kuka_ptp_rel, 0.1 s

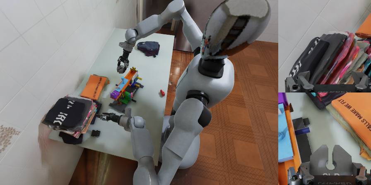R joints 48 53 -107 83 81 -24 -36, 583 -141 226, 20 46 -87, 91 -41 0, 70. L joints 33 -18 49 -119 -35 25 -51, 545 278 197, 97 1 -24, -18 -62 -77, 77. Camera 134 540 1041, 21 -53 -82, -93 -38 0

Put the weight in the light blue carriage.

R: PTP_REL {A1 1.01, A2 0.05, A3 -0.34, A4 1.33, A5 -0.07, A6 -0.02, A7 -0.20}
R: GRIP(29.7)
L: PTP_REL {A1 1.04, A2 -0.32, A3 -0.62, A4 0.61, A5 -3.13, A6 -2.39, A7 -1.42}
L: GRIP(78.4)
